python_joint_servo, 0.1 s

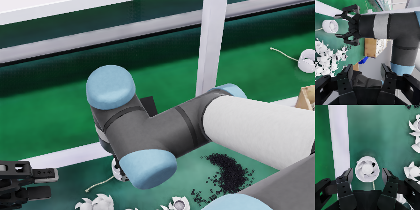R joints -167 -79 126 -139 -92 103, 415 -13 55, 4 -2 -100, -100 0 -4, 56. L joints -183 -97 144 -145 -159 -8, 321 128 228, 0 -93 -37, 0 -37 93, 53. Camera -10 26 925, 52 -14 -84, -26 -97 0
right.servo_j([-2.916, -1.380, 2.204, -2.429, -1.597, 1.800])
right.gripper.move(0.056)
left.servo_j([-3.192, -1.700, 2.516, -2.526, -2.767, -0.148])
left.gripper.move(0.053)

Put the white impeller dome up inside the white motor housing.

right.servo_j([-2.917, -1.415, 2.182, -2.369, -1.594, 1.799])
right.gripper.move(0.057)
left.gripper.move(0.052)
